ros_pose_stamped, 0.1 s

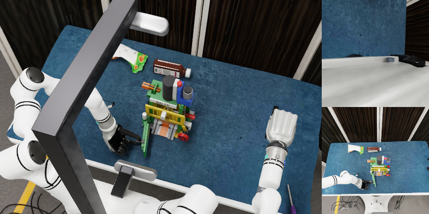R 425 -387 281, 45 31 -84, 88 1 48, 49, tips -14 69 142, -26 133 141, -27 81 80, -45 84 77, -63 89 72. L 318 49 62, 22 -95 -21, -1 21 -98, 32, tips 12 76 140, 25 125 139, 30 85 81, 49 88 78, 67 93 74. Camera -295 -242 1502, 47 16 -87, 31 -95 0
right_pose: {position: {x: 0.4254, y: -0.3866, z: 0.2812}, orientation: {x: 0.647, y: 0.707, z: 0.276, w: 0.066}}
right_gripper: {position: 0.0490}
right_thumb: {thumb_x: -0.0144, thumb_y: 0.0691, thumb_z: 0.1421}
right_index: {index_x: -0.0265, index_y: 0.1331, index_z: 0.1412}
right_middle: {middle_x: -0.0272, middle_y: 0.0806, middle_z: 0.0803}
right_ring: {ring_x: -0.0452, ring_y: 0.0841, ring_z: 0.0769}
right_little: {little_x: -0.0632, little_y: 0.0886, little_z: 0.0718}
left_pose: {position: {x: 0.3184, y: 0.0491, z: 0.0618}, orientation: {x: -0.072, y: 0.775, z: -0.623, w: 0.083}}
left_gripper: {position: 0.0317}
left_thumb: {thumb_x: 0.0116, thumb_y: 0.0765, thumb_z: 0.1402}
left_index: {index_x: 0.0247, index_y: 0.1254, index_z: 0.1392}
left_middle: {middle_x: 0.0304, middle_y: 0.0853, middle_z: 0.0811}
left_ring: {ring_x: 0.0488, ring_y: 0.0884, ring_z: 0.0785}
left_little: {little_x: 0.0665, little_y: 0.0932, little_z: 0.0740}

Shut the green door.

right_pose: {position: {x: 0.4254, y: -0.3864, z: 0.2812}, orientation: {x: 0.648, y: 0.707, z: 0.276, w: 0.066}}
right_gripper: {position: 0.0535}
right_thumb: {thumb_x: -0.0144, thumb_y: 0.0699, thumb_z: 0.1418}
right_index: {index_x: -0.0265, index_y: 0.1330, index_z: 0.1412}
right_little: {little_x: -0.0632, little_y: 0.0886, little_z: 0.0717}
left_pose: {position: {x: 0.3176, y: 0.0619, z: 0.0618}, orientation: {x: -0.028, y: 0.778, z: -0.627, w: 0.041}}
left_gripper: {position: 0.0104}
left_thumb: {thumb_x: 0.0116, thumb_y: 0.0763, thumb_z: 0.1403}
left_ring: {ring_x: 0.0488, ring_y: 0.0884, ring_z: 0.0784}
